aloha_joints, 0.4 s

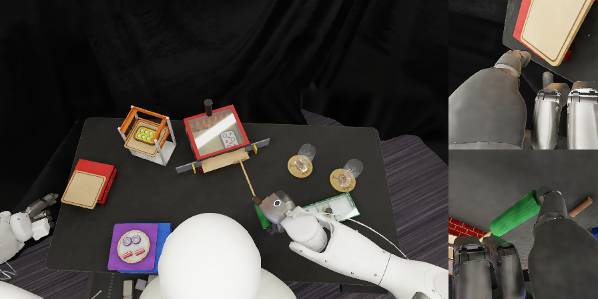R joints 70 -68 -1 126 -117 19 -22, 368 -129 131, 14 3 -99, -92 -37 -14, 80, tips -59 -53 202, -59 -148 199, -28 -76 99, -8 -78 93, 10 -84 81. L joints 131 -65 -103 80 49 5 -6, 401 569 113, 74 -49 -46, -20 49 -85, 32, tips -44 79 199, -43 121 200, -19 77 101, 2 79 94, 20 86 84. Camera 63 -15 1165, 46 2 -89, 4 -100 -1
[2.289, -1.131, -1.802, 1.393, 0.849, 0.087, -0.108, 0.33, -0.044, 0.079, 0.199, -0.043, 0.121, 0.200, -0.019, 0.077, 0.101, 0.002, 0.079, 0.094, 0.020, 0.086, 0.084, 1.218, -1.181, -0.019, 2.203, -2.049, 0.338, -0.383, 0.84, -0.059, -0.053, 0.202, -0.059, -0.148, 0.199, -0.028, -0.076, 0.099, -0.008, -0.078, 0.093, 0.010, -0.084, 0.081]

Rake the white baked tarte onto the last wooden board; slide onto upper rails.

[2.041, -1.382, -1.497, 1.567, 1.162, 0.045, 0.134, 0.33, -0.044, 0.079, 0.199, -0.043, 0.121, 0.200, -0.019, 0.077, 0.101, 0.002, 0.079, 0.094, 0.020, 0.086, 0.084, 1.218, -1.181, -0.019, 2.203, -2.049, 0.338, -0.383, 0.38, -0.060, -0.052, 0.202, -0.059, -0.148, 0.199, -0.028, -0.076, 0.099, -0.008, -0.078, 0.092, 0.010, -0.084, 0.081]
